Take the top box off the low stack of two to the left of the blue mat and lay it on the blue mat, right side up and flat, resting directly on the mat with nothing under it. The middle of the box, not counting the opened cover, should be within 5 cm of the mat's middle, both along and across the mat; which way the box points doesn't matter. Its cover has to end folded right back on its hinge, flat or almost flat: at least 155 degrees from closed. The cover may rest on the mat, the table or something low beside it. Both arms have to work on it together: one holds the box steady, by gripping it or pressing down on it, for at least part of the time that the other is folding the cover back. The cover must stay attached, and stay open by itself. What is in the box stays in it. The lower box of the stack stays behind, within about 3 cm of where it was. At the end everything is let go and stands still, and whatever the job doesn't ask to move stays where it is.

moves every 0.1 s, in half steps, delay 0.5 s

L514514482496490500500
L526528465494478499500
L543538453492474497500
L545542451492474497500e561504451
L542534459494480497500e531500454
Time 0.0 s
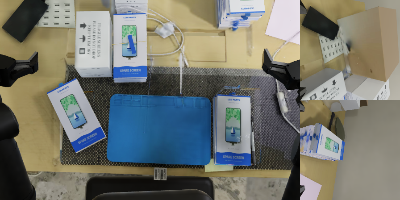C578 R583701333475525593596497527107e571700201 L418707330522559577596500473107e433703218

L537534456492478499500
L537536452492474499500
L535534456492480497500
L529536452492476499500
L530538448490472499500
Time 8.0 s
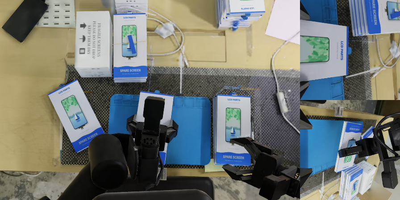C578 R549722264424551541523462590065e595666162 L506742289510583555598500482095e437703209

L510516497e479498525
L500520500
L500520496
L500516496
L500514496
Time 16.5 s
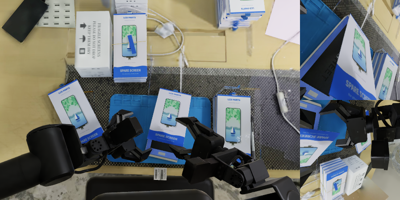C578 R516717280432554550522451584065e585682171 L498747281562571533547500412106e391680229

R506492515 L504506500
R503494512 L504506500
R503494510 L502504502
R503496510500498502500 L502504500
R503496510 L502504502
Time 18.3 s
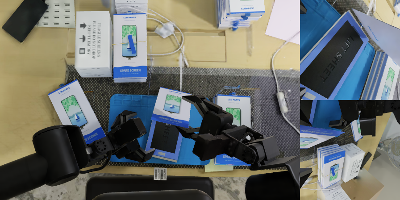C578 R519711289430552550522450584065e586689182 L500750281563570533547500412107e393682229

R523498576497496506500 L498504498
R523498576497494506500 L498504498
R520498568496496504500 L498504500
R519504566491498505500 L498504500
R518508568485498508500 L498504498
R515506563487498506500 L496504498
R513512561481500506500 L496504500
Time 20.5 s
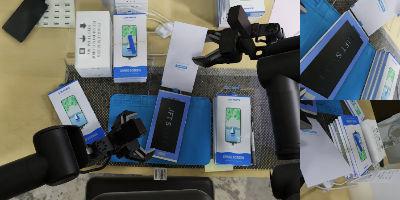C578 R533734337415553506522526594065e580690249 L500750281563570533547500412107e394682229

R539498492 L498504500
R526494495 L498504500
R511488495502500498500 L496504498
R504482496 L496504498
R504482498504498498500 L498504500
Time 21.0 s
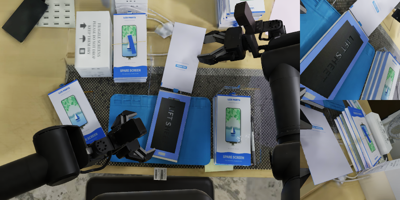C578 R539741339413550502521533592065e580685257 L500750281563570533547500412107e394682229

R504486498 L498504500
R502488496 L496504498
R502490496 L496504498
R502490498502500500500 L498504500
R502488498e517498492 L498504500
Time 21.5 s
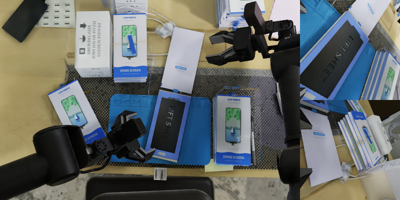C578 R543738338414551503522531593065e584685255 L500750281563570533547500412107e394682229

R502490498e517496492 L496504498
L496504498
L498504500
L498504500
L496504498
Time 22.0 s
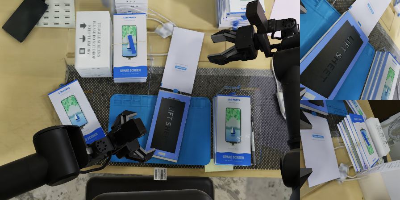C578 R543734338414551504522530593065e585685253 L500750281563570533547500412107e394682229

L496504498
L498504500
L498504500
L496504498
R502482496 L492482499
R503462492 L486462500
R507442489 L485436506
R507434487 L483422510
R505436487 L483422510
R505442487 L485428510
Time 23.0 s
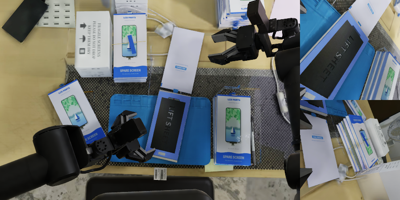C578 R543733337414552503522530593065e588685252 L499750280562571533547500412107e392681229

R503466492 L493456507
R502488498e512494497 L499480508
L500494504
L500494504e501504494
L500494504
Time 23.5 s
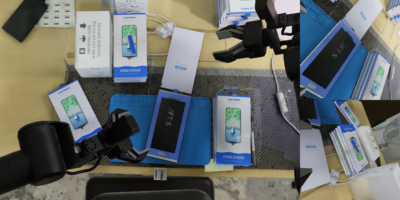C578 R544718334414552503522530593065e593684248 L495734280562572532547499412107e388676229

L502496502
hold
hold
hold
hold
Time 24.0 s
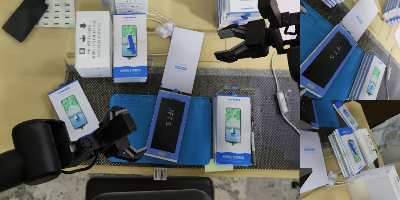C578 R544717334414551503521530593065e595683247 L494732281562571533547500412107e386674229

hold
hold
hold
hold
hold
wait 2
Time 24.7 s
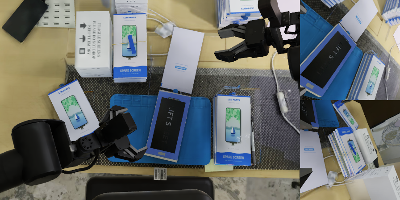C578 R544716334414551503522530593065e595683247 L494732281562571533547500412107e387674229

hold
hold
hold
hold
hold
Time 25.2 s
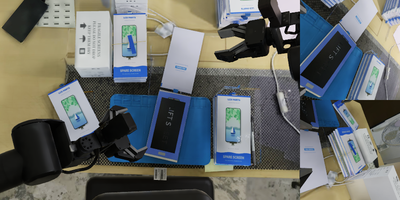C578 R544716334414552503522530593065e595683247 L494732281562571533547500412107e387674229

done
